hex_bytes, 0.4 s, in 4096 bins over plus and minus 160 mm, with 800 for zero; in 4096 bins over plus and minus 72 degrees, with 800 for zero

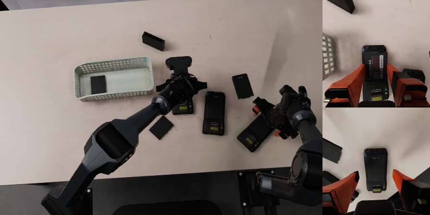R 351 1048 235, -1 100 -1, 69 0 -72, 85. L 71 1066 369, 8 93 37, 99 -10 3, 51. Camera 1105, 0 96 26, 100 0 0

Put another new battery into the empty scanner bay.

8008008008008008002677C47CD7F38037FB800AE0
